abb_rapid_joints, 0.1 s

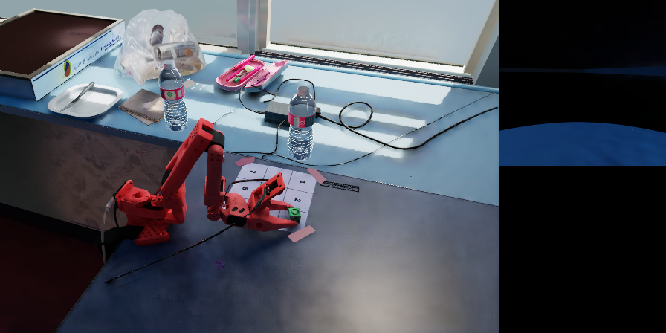R joints -19 33 64 -78 93, 236 87 14, 90 31 -32, -33 95 -1, 33. Camera 288 -372 529, -22 73 -65, 95 30 1
MoveAbsJ [-18.9,32.7,63.5,-77.7,93.3], vmax, fine, tool0;
g_MoveTo 33.0;

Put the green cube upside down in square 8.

MoveAbsJ [-20.4,32.4,64.2,-78.1,93.3], vmax, fine, tool0;
g_MoveTo 7.5;
